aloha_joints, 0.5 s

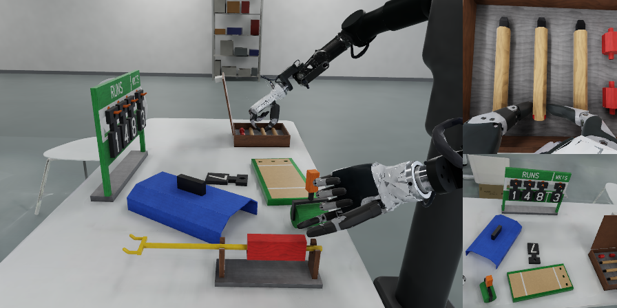R joints 47 -44 -1 47 -73 -3 25, 438 -348 22, -3 41 -91, 99 16 3, 12, tips -1 109 196, -2 156 203, -11 117 143, -31 122 144, -48 130 145. L joints -34 70 -1 -97 -148 5 25, 355 354 83, 80 32 -52, 9 -90 -42, 65, tips 26 87 198, 27 177 208, 31 119 145, 49 121 142, 66 128 140. Camera 427 808 370, 10 -93 -36, -99 -11 1
[-0.588, 1.215, -0.025, -1.700, -2.582, 0.084, 0.440, 0.68, 0.026, 0.087, 0.198, 0.027, 0.177, 0.208, 0.031, 0.119, 0.145, 0.049, 0.121, 0.142, 0.066, 0.128, 0.140, 0.815, -0.776, -0.009, 0.825, -1.277, -0.057, 0.438, 0.13, -0.001, 0.109, 0.196, -0.002, 0.156, 0.203, -0.011, 0.117, 0.143, -0.031, 0.122, 0.144, -0.048, 0.130, 0.145]

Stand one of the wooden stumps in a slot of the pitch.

[-0.588, 1.215, -0.025, -1.700, -2.582, 0.084, 0.440, 0.75, 0.026, 0.087, 0.198, 0.027, 0.177, 0.208, 0.031, 0.119, 0.145, 0.049, 0.121, 0.142, 0.066, 0.128, 0.140, 0.926, -0.965, -0.005, 1.078, -1.277, 0.034, 0.346, 0.02, -0.001, 0.109, 0.196, -0.002, 0.156, 0.203, -0.011, 0.117, 0.143, -0.031, 0.122, 0.144, -0.048, 0.130, 0.145]
